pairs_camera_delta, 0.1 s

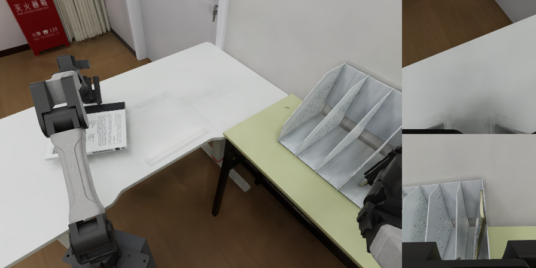R 446 88 611, 69 -39 61, 68 64 -36, 27. L -446 -117 1028, -16 1 99, 98 -13 16, 74. Camera 716, 2 -66 -75

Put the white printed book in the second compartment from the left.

R: position x=+0 y=+0 z=+0 rotation rx=-0.1 ry=+0.1 rz=+0.1 | L: position x=+7 y=+39 z=+4 rotation rx=-9.0 ry=+0.6 rz=-4.3 grip=+1
